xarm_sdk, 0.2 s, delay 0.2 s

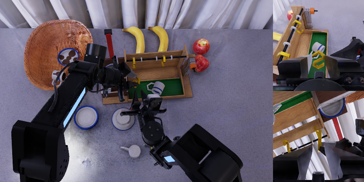R 441 -24 124, 98 15 -10, -10 92 39, 24. L 483 -15 148, 10 -78 -62, -99 -11 -4, 30. Camera 156 18 804, 40 -5 -92, -9 -100 1
right.set_servo_cartesian([440.9, -23.8, 123.8, 104.7, 66.3, 111.9])
right.set_gripper_position(246)
left.set_servo_cartesian([483.1, -15.1, 148.4, -176.7, -51.8, -86.5])
left.set_gripper_position(306)

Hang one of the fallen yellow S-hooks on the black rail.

right.set_servo_cartesian([441.0, -24.4, 119.4, 106.3, 66.8, 113.8])
right.set_gripper_position(240)
left.set_servo_cartesian([484.2, -19.5, 153.5, -175.9, -53.4, -87.7])
left.set_gripper_position(0)
